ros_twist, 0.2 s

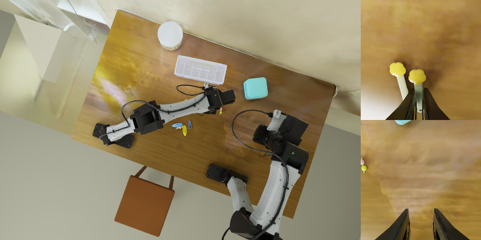R 249 -318 178, 25 1 -97, 1 -100 -1, 27. L 282 -73 20, -2 2 -100, 13 -99 -2, 10. Camera 157 -3 942, 3 2 -100, 34 -94 -1

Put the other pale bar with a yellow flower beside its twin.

right_twist: {linear: {x: 0.000, y: 0.000, z: 0.000}, angular: {x: 0.00, y: 0.00, z: 0.00}}
right_gripper: {position: 0.027}
left_twist: {linear: {x: 0.001, y: -0.001, z: -0.006}, angular: {x: 0.00, y: 0.00, z: 0.00}}
left_gripper: {position: 0.007}
